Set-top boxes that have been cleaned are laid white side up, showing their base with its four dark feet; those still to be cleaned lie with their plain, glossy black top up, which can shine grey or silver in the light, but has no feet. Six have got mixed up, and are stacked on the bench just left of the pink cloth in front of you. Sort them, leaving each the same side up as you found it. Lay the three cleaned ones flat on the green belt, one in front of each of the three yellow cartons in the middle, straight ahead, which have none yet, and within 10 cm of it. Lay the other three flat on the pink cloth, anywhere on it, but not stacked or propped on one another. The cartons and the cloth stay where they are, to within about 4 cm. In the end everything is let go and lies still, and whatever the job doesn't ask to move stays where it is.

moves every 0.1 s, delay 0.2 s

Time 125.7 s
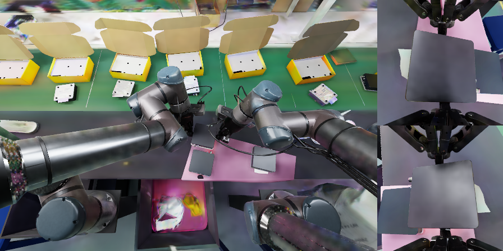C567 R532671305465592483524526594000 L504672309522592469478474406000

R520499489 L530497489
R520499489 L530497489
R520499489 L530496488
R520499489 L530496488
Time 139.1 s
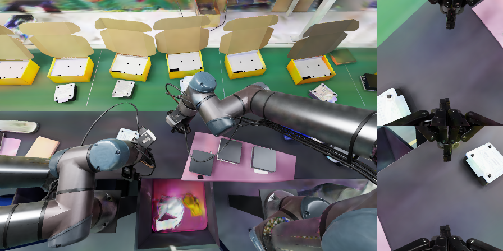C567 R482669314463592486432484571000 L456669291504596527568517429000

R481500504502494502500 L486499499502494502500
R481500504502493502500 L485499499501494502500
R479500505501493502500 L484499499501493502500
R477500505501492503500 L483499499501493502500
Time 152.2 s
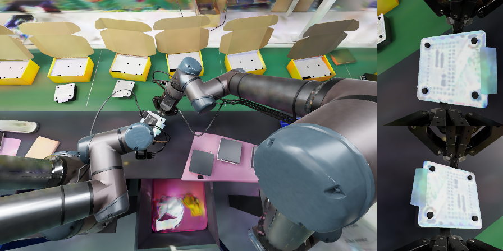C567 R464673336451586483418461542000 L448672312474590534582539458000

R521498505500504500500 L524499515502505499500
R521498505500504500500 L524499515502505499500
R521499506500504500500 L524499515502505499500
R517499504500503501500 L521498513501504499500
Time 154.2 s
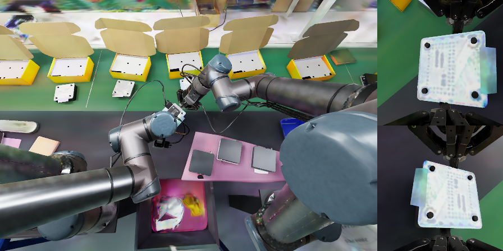C567 R489673346450586493426461555000 L469673325482590540574539445000

R521499505500504501500 L525500515501505499500
R516499504500503501500 L521499513501504499500
R516499504500504500500 L521499513501504499500
R516499504500504500500 L521499513501504499500
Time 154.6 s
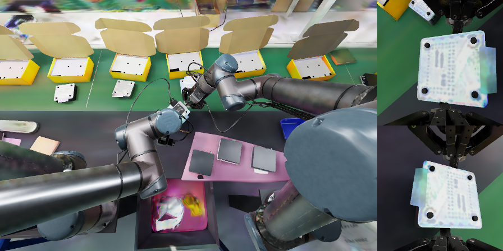C567 R495673349449586495428461558000 L474673328483590540571539442000

R518499505500504500500 L523499514501504499500
R520499505500504501500 L524500514501504499500
R520499506500504501500 L525500515501504498500
R521499506500504501500 L526500515501505498500
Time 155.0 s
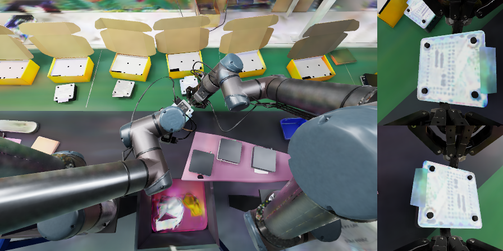C567 R499673351450586497430461560000 L478673331485590541570539440000

R521499506500504501500 L525500515501505498500
R520499506499504501500 L525500515501505499500
R516499504499503501500 L521499512501504499500
R516499504499504501500 L521499512501504499500
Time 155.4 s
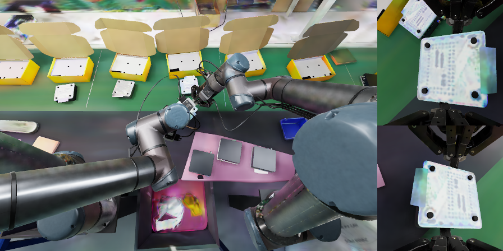C567 R505673353450586499432461562000 L483673334487590542568539437000

R516499504500504501500 L522499512501504499500
R518500504500504501500 L523500513501504499500
R519500505500504500500 L524500514501504499500
R520500506500504500500 L525500514501504499500
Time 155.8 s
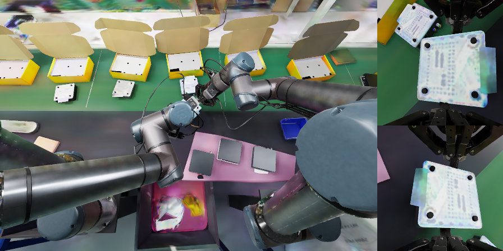C567 R510673355450586500434461564000 L487673336488590543565539435000

R520500506500504500500 L526500514501505499500
R520500506500504500500 L526500515501505498500
R521500506500504501500 L526500515501505498500
R516499504500504501500 L522499512501504498500
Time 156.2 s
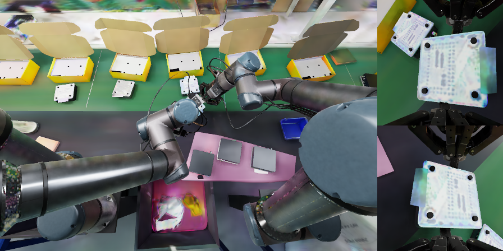C567 R515674357450587503436461567000 L491674339490590543563539433000

R516499504500504501500 L522499512501504499500
R516499504500504501500 L522499512501504499500
R518499505500504501500 L524500513501504499500
R519499506500504501500 L525500514501504499500
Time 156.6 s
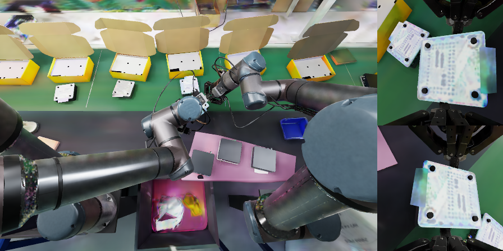C567 R520674359450587505439461569000 L496674342492589544561539431000

R520500506500504501500 L526500514501505499500
R520500506500504501500 L526500514501505498500
R520500506500504501500 L526500514500505498500
R520500506499504501500 L526500514500505498500
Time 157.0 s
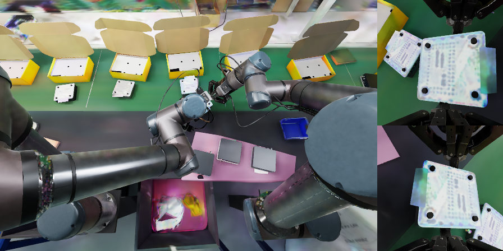C567 R525674361451587507441461571000 L500674345494589545558540429000

R515499505499503501500 L522500512500504499500
R515499505499504501500 L522500512501504499500
R516499505500504501500 L523500512501504499500
R517499506500504500500 L524500513501504499500
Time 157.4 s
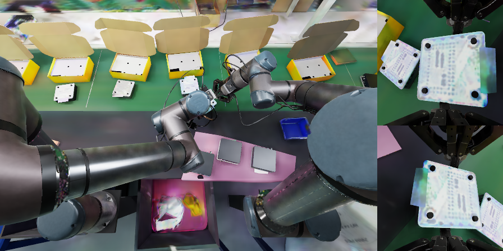C567 R530674363451587508444461573000 L505674348496589545556539427000

R519499506500504500500 L525500513501505499500
R520499506500504500500 L526500514500505498500
R520500506500504500500 L527500514500505498500
R520500506500504501500 L527501514500505498500
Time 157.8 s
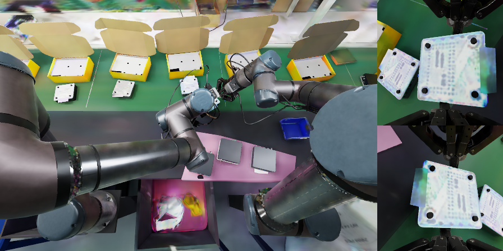C567 R535674365451587510446461575000 L509674351497589545553540425000

R520500506500505501500 L527501514501505499500
R516500505500504501500 L523500511501504499500
R516500505500504501500 L523500511501504499500
R516500505500504501500 L523500511501504499500
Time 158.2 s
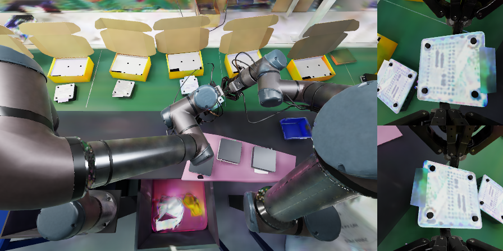C567 R541674367452587512449461577000 L515674354500589545551539423000

R517500505500504501500 L524500512500504498500
R518500506500504501500 L525501513500505498500
R519500506500504501500 L526501513500505498500
R519500506500504501500 L526501513500505499500
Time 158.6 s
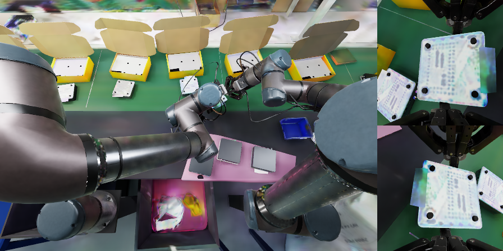C567 R545675369453587514451461578000 L519675357501589546548540422000

R520500507500504501500 L527501513501505499500
R520500507500504500500 L527501513501505499500
R515501505500504501500 L523501511500504499500
R515501506500504500500 L523501511500504499500
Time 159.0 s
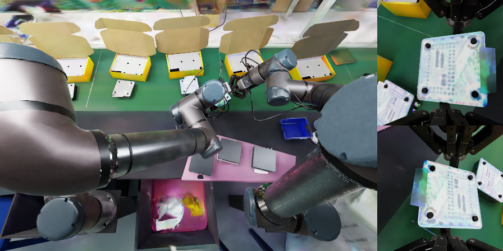C567 R551675371453587516454461580000 L524675360504589546545539420000

R516501506500504501500 L523501511500504499500
R517501506499504501500 L524501511500504499500
R518501506499504501500 L526501512500505498500
R519501507499504501500 L526501512500505498500
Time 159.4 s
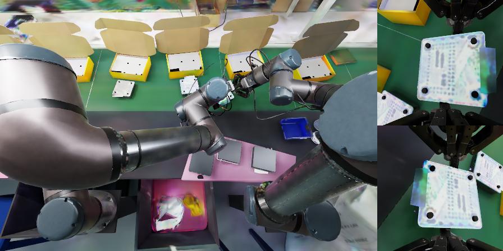C567 R555675373454587518457461581000 L528675363505589546543539419000

R519501507500504500500 L527502513500505499500
R519501507500504500500 L527502513500505499500
R520501507500504500500 L527502513501505499500
R515501505500504501500 L523501510500504499500
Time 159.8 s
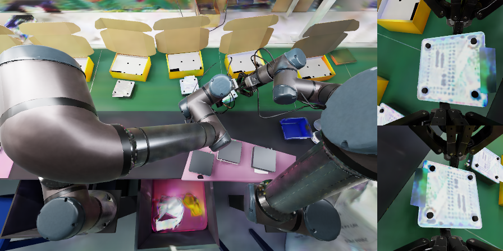C567 R561675375455587519460461583000 L533675366507589546540539417000

R515501505500504501500 L523501510500504499500
R515501506500504501500 L523501510500504499500
R516501506500504501500 L524502511500505499500
R518501507500504501500 L525502511500505498500
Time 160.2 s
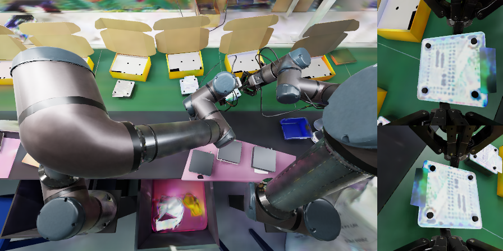C567 R565675377456587521463461584000 L538676369509589545537539416000

R518501507500504501500 L526502512500505498500
R519501507500504501500 L527502512500505498500
R519501507500504501500 L527502512500505498500
R519501507500504500500 L527502512501505499500
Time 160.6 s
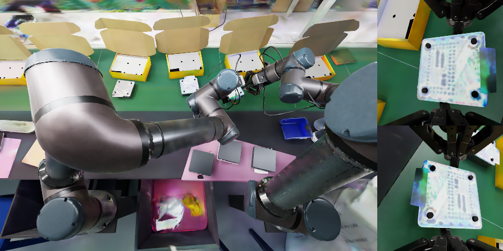C567 R570676379457587522466461585000 L542676372511589545534539415000

R515501506500504501500 L523502509500504499500
R515502506499504500500 L523502509500504499500
R515502506499504501500 L523502509500504499500
R516502506500504501500 L524502510500505499500
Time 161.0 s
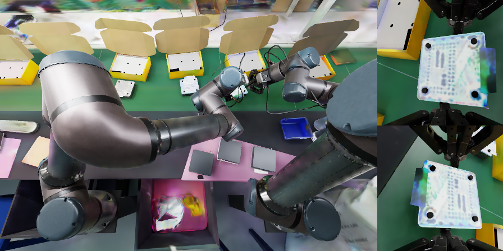C567 R575676381458587524469461586000 L547676375513588545531539414000

R517502507500504501500 L525502511500505499500
R518502507500504501500 L526503511500505499500
R518502507500504501500 L526503511500505499500
R519502507500504500500 L527503511500505499500
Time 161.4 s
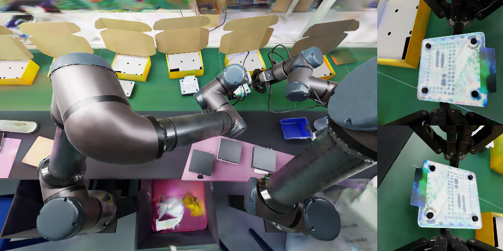C567 R580676383459587526472461588000 L552676377515588545529539413000

R519502507500504500500 L527503511500505499500
R515502506500504500500 L523503509500504499500
R514502506500504501500 L522503509500505499500
R514502506500504501500 L523503509500505499500
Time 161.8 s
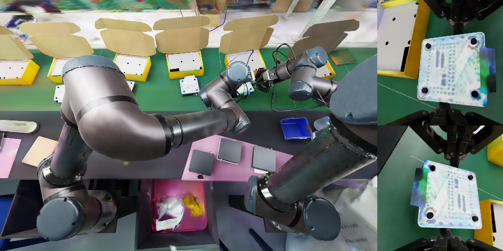C567 R585677385460588527474461588000 L557677381517588544525539412000

R516502506500504501500 L524503509500505499500
R517503507500504501500 L525503510500505499500
R518503507500504501500 L526503510500505499500
R518503508500504501500 L526504510500505498500
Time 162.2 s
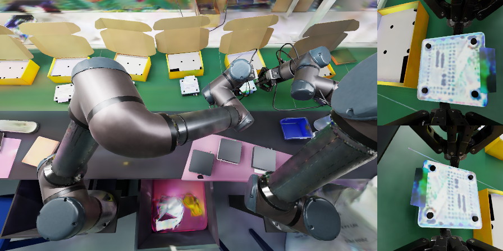C567 R590677386461588529478461589000 L561677383519588544522539411000

R518503508500504501500 L526504511500505498500
R518503507500504500500 L526504510500505498500
R513502505500503500500 L521503507500504499500
R511505505 L518506505500503499500
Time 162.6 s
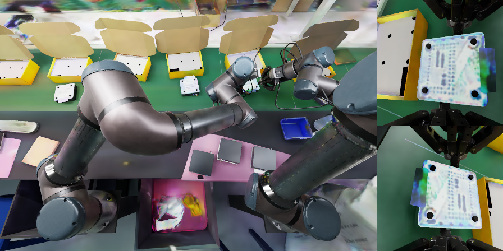C567 R595678389462588530481461590000 L566678386521588543519539410000

R509508504 L516509504
R508510504 L515511503
R507511504 L514513502
R506511503 L513513502
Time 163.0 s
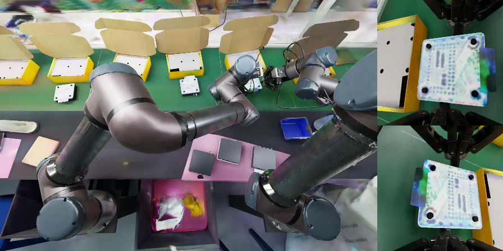C567 R598679390463588531482461590000 L570679389522588543517540410000

R506511503 L512513501
R505510503 L511512501
R504509503 L510511500
R504508503 L509510500
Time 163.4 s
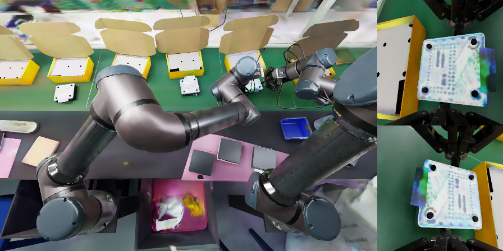C567 R601681391464588531483461590000 L572681390523587543517540410000

R503507502 L509510500
R503506502 L508509500
R503506502 L508509499
R502505502 L507508499
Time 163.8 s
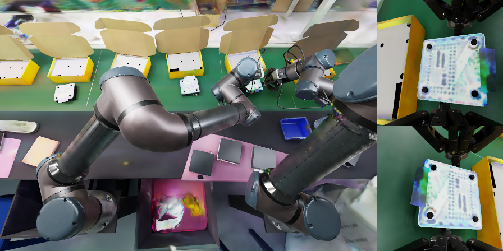C567 R602684392463588531483461590000 L573683390523587543517540410000

R502505502 L507508499
R502504501 L507507499
R502503501 L506507498
R501503501 L506506498
